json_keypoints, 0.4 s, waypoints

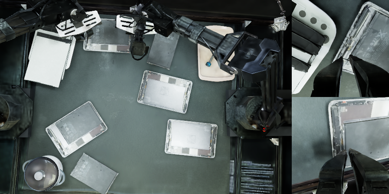R 319 9 31, 3 29 -96, 3 96 29, 2. L 293 177 31, -1 0 -100, 41 -91 -1, 9. Camera 6 -12 840, 7 -6 -100, 0 -100 6
{"right": {"points": [315.2, -25.9, 145.8, 319.0, -1.4, 27.8, 319.6, 19.8, 34.3]}, "left": {"points": [293.7, 176.8, 150.9, 299.0, 163.9, 30.8, 286.9, 190.7, 31.0]}}

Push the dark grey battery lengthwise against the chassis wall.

{"right": {"points": [315.5, -27.0, 140.8, 318.6, -2.8, 22.8, 319.3, 17.6, 29.0]}, "left": {"points": [322.3, 174.8, 157.5, 323.2, 161.3, 37.6, 320.8, 187.4, 37.5]}}
